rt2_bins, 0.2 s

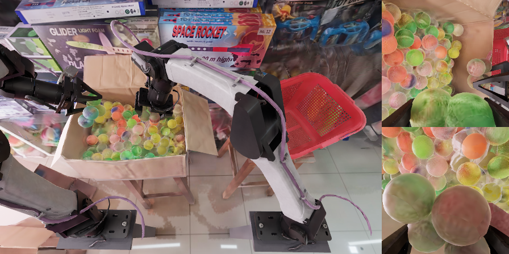R 314 144 934, -8 40 -91, 9 -91 -41, 62. L 327 312 990, 30 -67 -68, 6 -70 71, 58. Camera -25 1 1421, 52 1 -85, 1 -100 -1

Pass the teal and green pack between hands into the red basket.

0 128 130 121 128 128 128 194 127 128 128 124 131 134 206
